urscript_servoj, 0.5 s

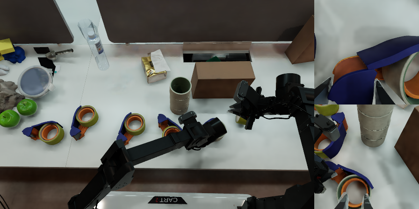R joints -10 89 82 -69 -42 -68, 332 -243 209, 29 64 -71, 90 -43 -2, 16. L joints -62 131 113 -53 -19 -82, 281 -133 54, 37 -11 -92, 34 -91 25, 41. Camera -2 5 852, 48 3 -88, 2 -100 -3
servoj([-0.1771, 1.5537, 1.4258, -1.2085, -0.7398, -1.1940]) # right
rq_move(208) # right
servoj([-1.0900, 2.2890, 1.9665, -0.9318, -0.3275, -1.4330]) # left
rq_move(132) # left

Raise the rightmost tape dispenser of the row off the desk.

rq_move(211) # right
servoj([-1.0189, 2.2612, 2.1778, -1.1849, -0.0068, -1.4619]) # left
rq_move(255) # left
